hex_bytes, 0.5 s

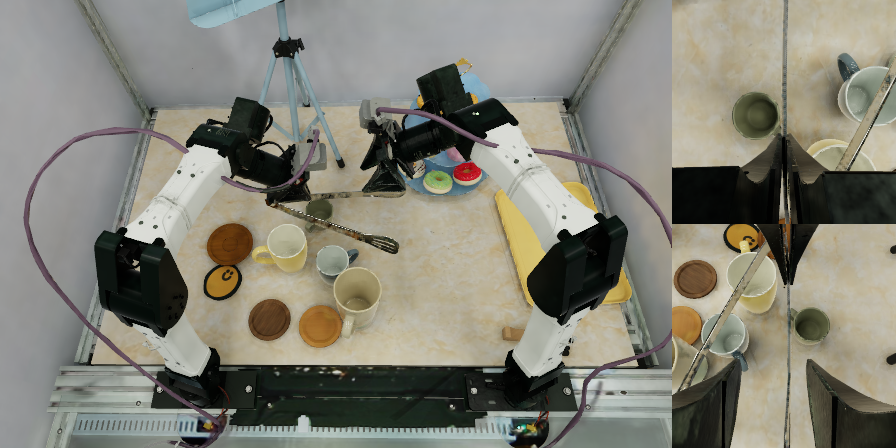R 30 688 491, -89 45 -3, -3 2 100, 46. L -86 765 499, 75 66 6, 6 3 -100, 4. Camera 950, -3 87 49, 100 4 0

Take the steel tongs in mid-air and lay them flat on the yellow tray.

8008008008008008007E484B7F6872802802800FFF
